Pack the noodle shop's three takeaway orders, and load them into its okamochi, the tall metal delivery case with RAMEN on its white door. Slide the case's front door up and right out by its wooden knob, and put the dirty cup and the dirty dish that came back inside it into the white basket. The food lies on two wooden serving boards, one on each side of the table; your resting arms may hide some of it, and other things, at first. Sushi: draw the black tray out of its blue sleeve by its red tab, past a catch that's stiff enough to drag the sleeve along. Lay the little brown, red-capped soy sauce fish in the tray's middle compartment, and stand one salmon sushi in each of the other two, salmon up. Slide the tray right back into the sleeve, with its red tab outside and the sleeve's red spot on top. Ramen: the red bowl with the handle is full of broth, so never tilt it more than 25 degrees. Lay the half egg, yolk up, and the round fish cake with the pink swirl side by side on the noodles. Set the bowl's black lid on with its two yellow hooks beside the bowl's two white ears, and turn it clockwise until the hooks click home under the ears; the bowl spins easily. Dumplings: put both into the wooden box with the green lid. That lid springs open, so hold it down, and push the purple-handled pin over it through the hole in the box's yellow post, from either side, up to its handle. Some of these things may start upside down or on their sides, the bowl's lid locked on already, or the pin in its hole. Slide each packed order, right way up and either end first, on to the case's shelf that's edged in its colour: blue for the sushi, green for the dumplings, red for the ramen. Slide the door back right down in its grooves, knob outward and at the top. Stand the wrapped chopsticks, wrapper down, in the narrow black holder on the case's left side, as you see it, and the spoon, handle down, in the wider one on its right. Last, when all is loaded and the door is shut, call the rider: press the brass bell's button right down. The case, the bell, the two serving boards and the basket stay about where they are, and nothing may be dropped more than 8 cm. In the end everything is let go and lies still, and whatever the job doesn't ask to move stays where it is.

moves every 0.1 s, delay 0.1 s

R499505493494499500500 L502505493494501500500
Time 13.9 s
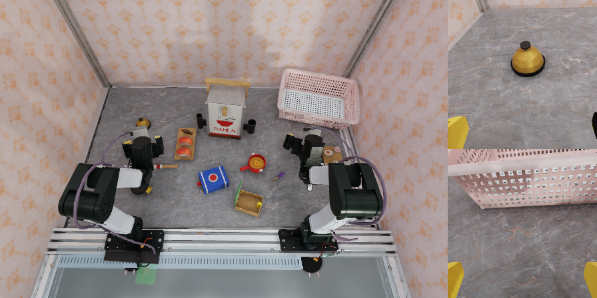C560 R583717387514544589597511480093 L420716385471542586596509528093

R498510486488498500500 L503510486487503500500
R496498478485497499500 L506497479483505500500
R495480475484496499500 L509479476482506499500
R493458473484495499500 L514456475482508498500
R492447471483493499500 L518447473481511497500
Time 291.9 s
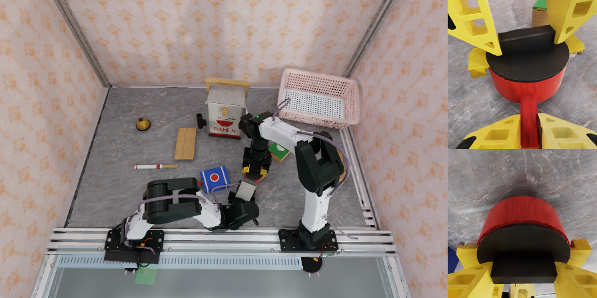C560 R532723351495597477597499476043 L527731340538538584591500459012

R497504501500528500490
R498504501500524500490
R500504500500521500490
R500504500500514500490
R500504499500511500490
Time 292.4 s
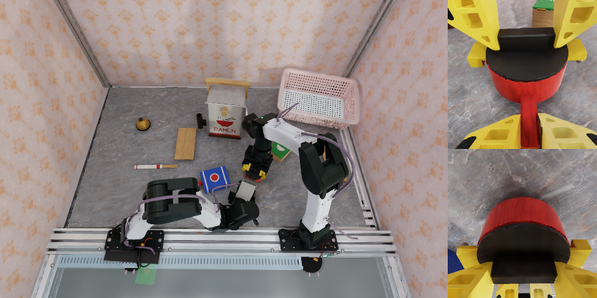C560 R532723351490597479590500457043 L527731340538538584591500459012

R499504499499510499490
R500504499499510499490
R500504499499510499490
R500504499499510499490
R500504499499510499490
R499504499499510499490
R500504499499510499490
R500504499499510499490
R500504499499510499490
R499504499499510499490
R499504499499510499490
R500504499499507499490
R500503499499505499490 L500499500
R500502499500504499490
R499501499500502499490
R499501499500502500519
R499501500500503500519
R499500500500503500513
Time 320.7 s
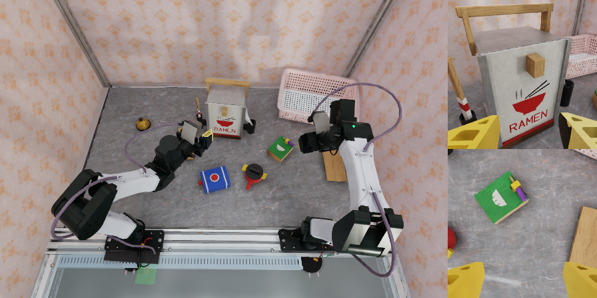C560 R578686361490588546598500520061 L488685377551512585586498449044

R500499503 L511497513496467503500
L513504513495468505500
L512506513495472505500
L509505513497477504500
L505504512497482503500
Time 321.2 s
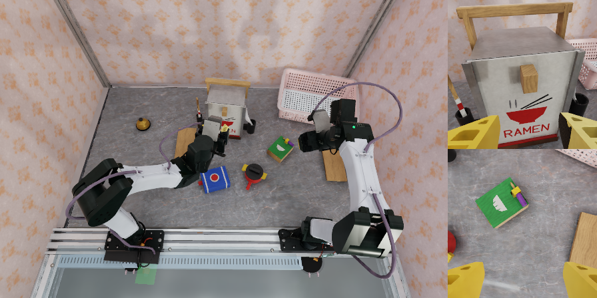C560 R578685362490588547598500520061 L498683381525516596597498475044

L504504510498486503500
L503503505498490503500
L502504505499493503500
L501505506499495503500
L502505508499496502500
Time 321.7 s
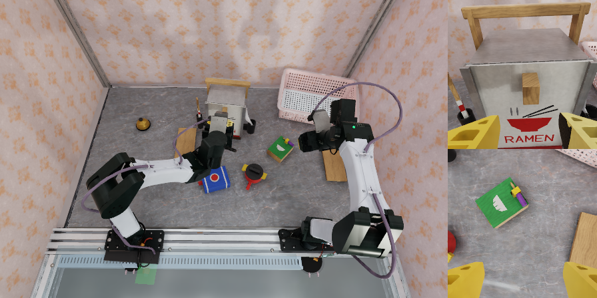C560 R578685362490588547598500520061 L500683385515517597599499485044

L502504509499497502500
L502503510500498502500
L502503510
L501503508
L501501506
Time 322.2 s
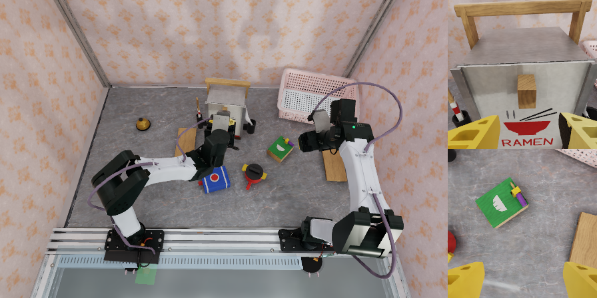C560 R578685362490588547598500520061 L501684387514518597599499486044

L502500504
L502500504
L502500504
L501500503
hold
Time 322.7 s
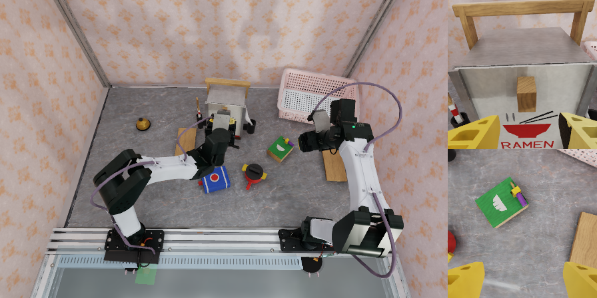C560 R578685362490588547598500520061 L502684388514517597599499486044

hold
hold
hold
L501502506
L502502512
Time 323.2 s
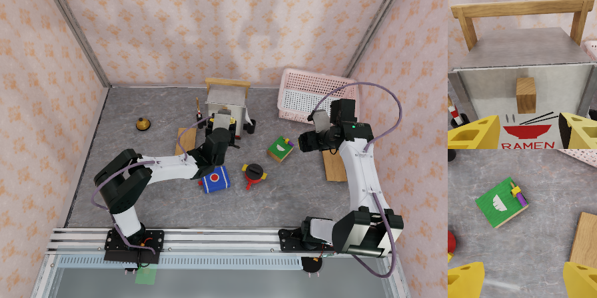C560 R578685362490588547598500520061 L502684388514517598599500486044

L503503517
L503504517
L503503514
L503502510
L503501508
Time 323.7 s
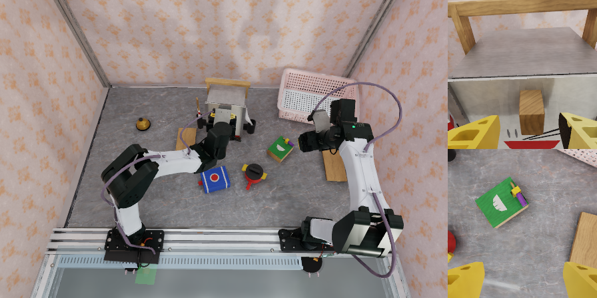C560 R578685362490588547598500520061 L502685395511518598599501488044

L504500507
L503500508
L503500508
L502500508
L503500505
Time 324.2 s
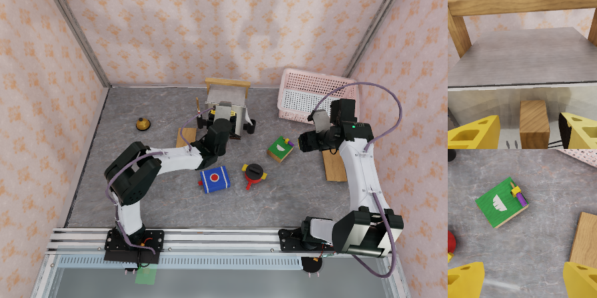C560 R578685362490588547598500520061 L502686399512518598599501488044

L503499502
L503499500
L503498499
L502498500
L502498499
L502498500
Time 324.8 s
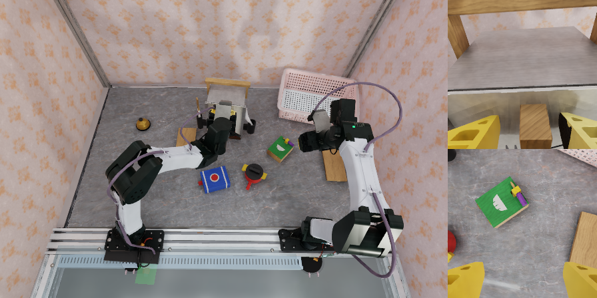C560 R578685362490588547598500520061 L502686399512518598599501487044

L502498500
L501498500
L501498500
hold
hold
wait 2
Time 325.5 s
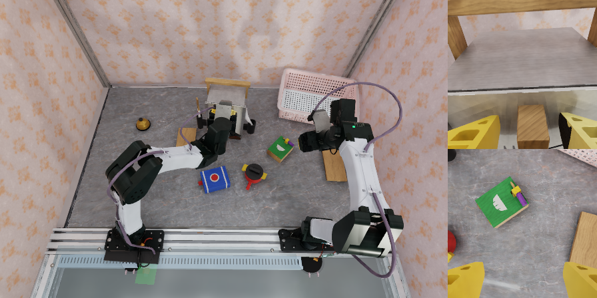C560 R578685362490588547598500520061 L503686399513518598599501487044

hold
hold
L500500499500499500460
L500501499500499500460
L500501500500500500477
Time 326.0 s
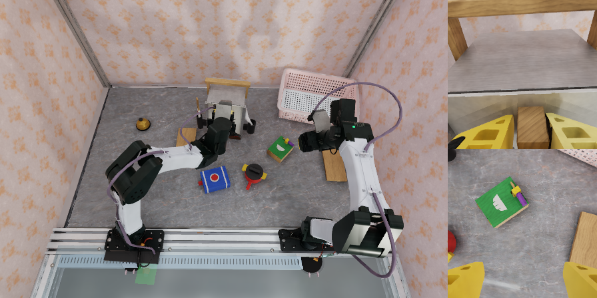C560 R578685362490588547598500520061 L503686399514518597599500486018

L499501500500499500483
L499501500500499500483
L500501499500499500483
L499496500501499498490
L498492500502499497490
L498485500503499496490
L499478500504499495490
L499469499505499495490
L498461499505499494490
L498453499506499494490
L498446499506499494490
L498439498506500494490
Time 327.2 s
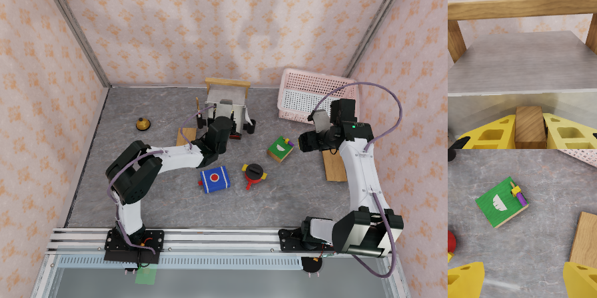C560 R578685362490588547598500520061 L503685399513519597599501487018

L498432498507500493490
L497426497508500493490
L496423496508501493490
L496424495508501493490
L496426495508501493490
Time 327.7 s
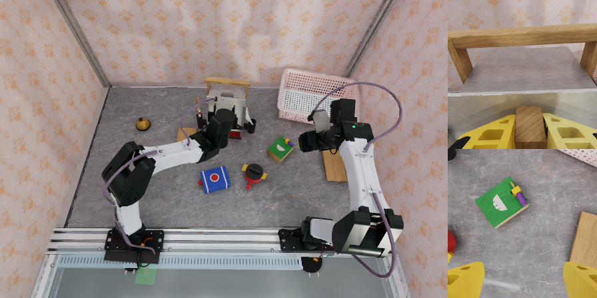C560 R578685362490588547598500520061 L504676400512520597599501488018

L497427494508501493490
L497425494508501493490
L496421494509501493490
L495427493510501492490
L494425492510502492490
